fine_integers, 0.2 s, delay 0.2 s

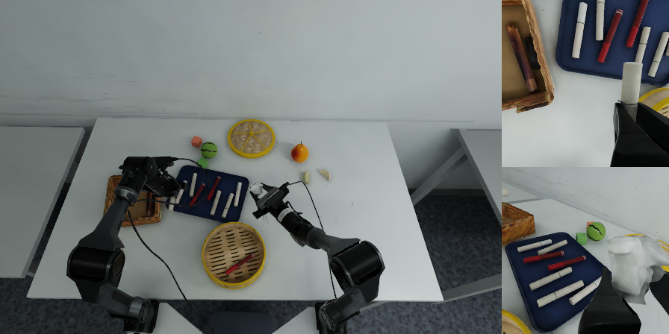R 370 -65 163, 76 60 -25, 64 -76 12, 43. L 338 220 186, 14 -16 -98, -4 -99 16, 14. Camera -103 -31 1045, 54 -1 -84, 1 -100 2
37009,-6499,16283,-20782,-8768,-16788,4340,33846,22014,18635,29696,-359,2121,1412

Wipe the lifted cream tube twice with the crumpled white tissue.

37513,-14131,17859,-21930,-7382,-17938,3810,35569,28724,16611,30782,271,2164,0
